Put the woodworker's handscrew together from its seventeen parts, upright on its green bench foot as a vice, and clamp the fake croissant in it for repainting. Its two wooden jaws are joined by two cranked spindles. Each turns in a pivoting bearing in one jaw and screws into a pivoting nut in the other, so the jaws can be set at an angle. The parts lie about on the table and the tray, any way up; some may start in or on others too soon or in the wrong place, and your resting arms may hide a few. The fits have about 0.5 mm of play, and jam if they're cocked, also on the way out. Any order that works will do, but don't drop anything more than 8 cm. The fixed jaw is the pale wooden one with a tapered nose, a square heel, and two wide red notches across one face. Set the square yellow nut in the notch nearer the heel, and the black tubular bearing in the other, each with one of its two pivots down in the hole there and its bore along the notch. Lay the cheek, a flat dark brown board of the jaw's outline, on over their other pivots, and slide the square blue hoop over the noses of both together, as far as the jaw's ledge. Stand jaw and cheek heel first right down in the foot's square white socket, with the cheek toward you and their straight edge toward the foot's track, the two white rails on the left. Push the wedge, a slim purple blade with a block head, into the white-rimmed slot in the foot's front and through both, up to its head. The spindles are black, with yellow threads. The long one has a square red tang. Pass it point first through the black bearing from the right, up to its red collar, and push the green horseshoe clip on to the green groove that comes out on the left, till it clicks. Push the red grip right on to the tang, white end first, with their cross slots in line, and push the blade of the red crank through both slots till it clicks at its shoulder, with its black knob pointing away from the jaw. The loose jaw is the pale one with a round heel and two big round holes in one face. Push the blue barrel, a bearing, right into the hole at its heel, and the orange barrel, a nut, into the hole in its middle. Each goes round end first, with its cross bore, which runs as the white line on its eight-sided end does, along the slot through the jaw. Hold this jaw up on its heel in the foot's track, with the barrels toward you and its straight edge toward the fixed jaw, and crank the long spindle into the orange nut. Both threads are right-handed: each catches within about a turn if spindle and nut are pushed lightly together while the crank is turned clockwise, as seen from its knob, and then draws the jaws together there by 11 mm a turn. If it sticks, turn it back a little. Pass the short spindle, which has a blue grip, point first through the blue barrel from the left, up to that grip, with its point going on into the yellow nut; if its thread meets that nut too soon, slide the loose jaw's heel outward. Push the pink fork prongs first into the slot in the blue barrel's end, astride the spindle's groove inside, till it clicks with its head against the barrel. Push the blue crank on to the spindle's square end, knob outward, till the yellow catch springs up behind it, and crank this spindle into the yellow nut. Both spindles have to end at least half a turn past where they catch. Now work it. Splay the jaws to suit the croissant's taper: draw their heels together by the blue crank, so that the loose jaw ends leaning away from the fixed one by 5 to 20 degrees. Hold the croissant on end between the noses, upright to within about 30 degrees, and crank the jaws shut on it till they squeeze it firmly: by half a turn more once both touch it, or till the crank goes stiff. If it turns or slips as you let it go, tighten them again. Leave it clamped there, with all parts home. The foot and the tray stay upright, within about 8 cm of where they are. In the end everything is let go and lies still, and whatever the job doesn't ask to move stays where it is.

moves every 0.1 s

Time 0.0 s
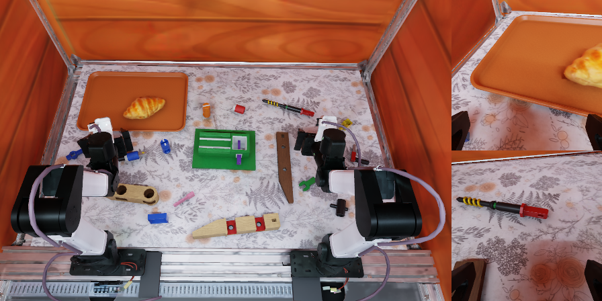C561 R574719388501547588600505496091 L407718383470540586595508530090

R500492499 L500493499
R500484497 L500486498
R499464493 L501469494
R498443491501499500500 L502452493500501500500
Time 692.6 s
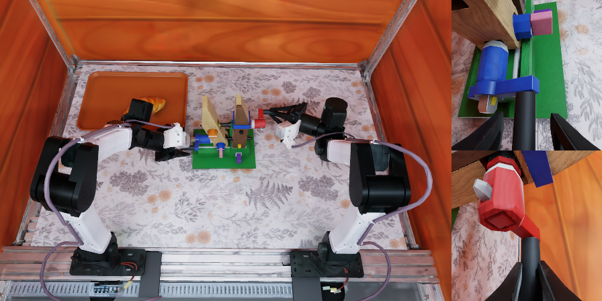C561 R535699392414517549502406535014 L474720369577562515504519402036

hold
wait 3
L496497500
L492493499
L482486498
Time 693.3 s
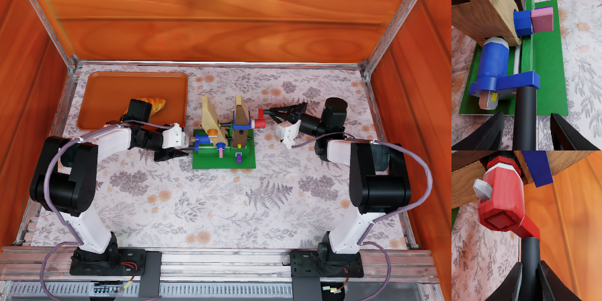C561 R535699392414517549502406535014 L473720370576563516504520402036

L474478495
L473474496495498499540
L478470499493496498540
L487475503488492497536
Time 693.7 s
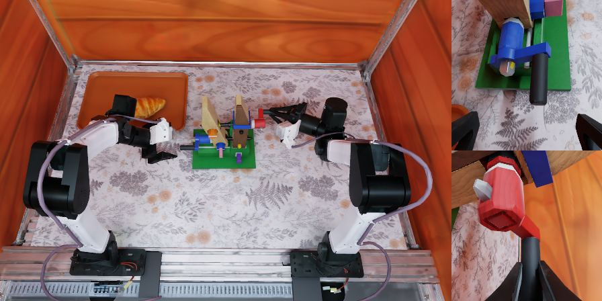C561 R535699392414517549502406535014 L463716371574564519509518402079

L492481505483488497516
L494485507479485496508
L493488510477482496500
L492494512475480497500
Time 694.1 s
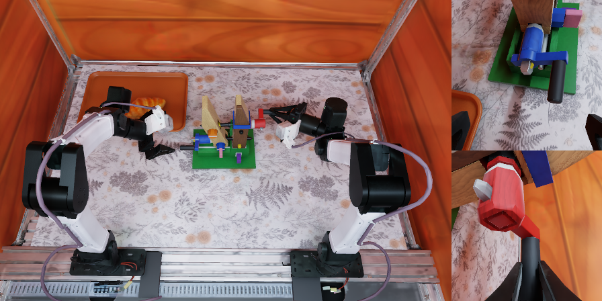C561 R535699392414517549502406535014 L461711375574565521522506403090

L491499511473479498500
L491502511472478498500
L489501512473477499500
L488501513473477499500
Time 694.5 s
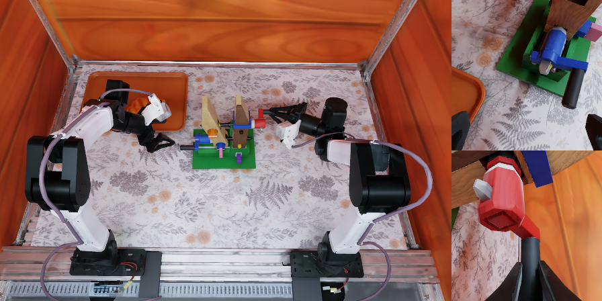C561 R535699392414517549502406535014 L459711380571567521540487409090

L488501513473477499500
L488502512474477499500
L487503511474476499500
L487503510474476499500
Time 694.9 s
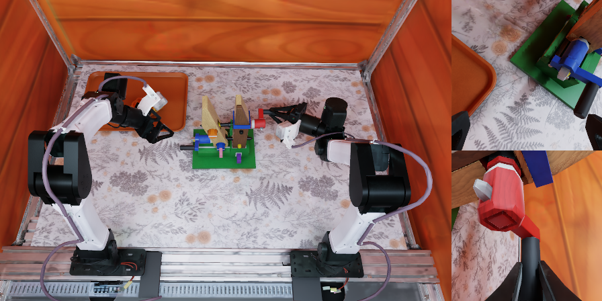C561 R535699392414517549502406535014 L456710384568570522557470423090

L487502512474476499500
L487502512475476499500
L487503511475476498500
L486503509475476498500
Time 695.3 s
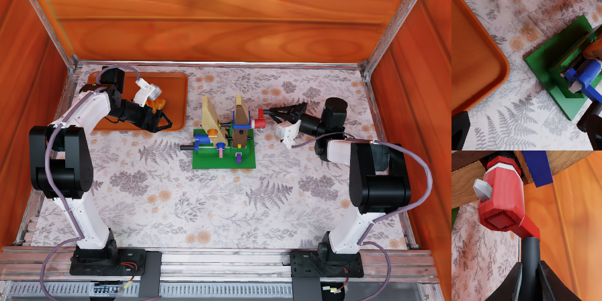C561 R535699392414517549502406535014 L453710389564573523570456444090

L486504510475475498500
L486503510476475499500
L486503509476475499500
L486503509476475499500
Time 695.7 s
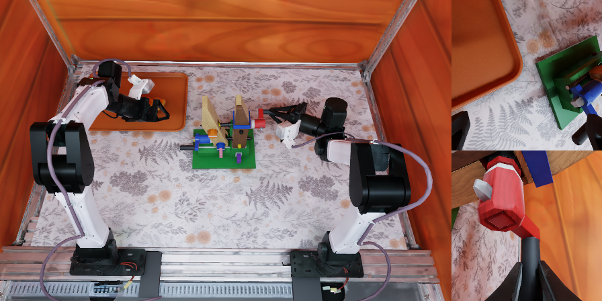C561 R535699392414517549502406535014 L450710393561576523579447468090

L485504509476475499500
L485505508476475498500
L485505508476474498500
L484506507477474499500
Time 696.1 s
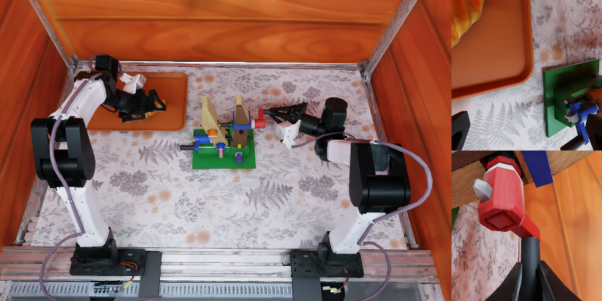C561 R535699392414517549502406535014 L446710397558578523581442492090

L484505507477474499500
L484505507477474499500
L484506507477474499500
L484506506478474499500
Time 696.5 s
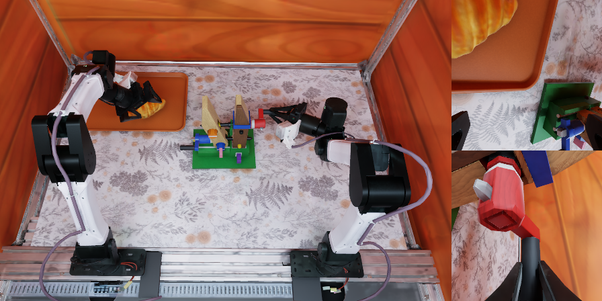C561 R535699392414517549502406535014 L442710401554581523578442523090

L484507504478474498500
L484507504478473498500
L483506504478473499500
L483507504478473499500
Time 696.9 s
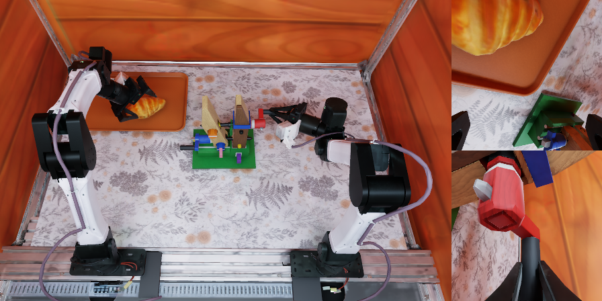C561 R535699392414517549502406535014 L438710404551583523568445549090

L483507504478473499500
L483508502478473499500
L483508502478473499500
L483508500479473499500
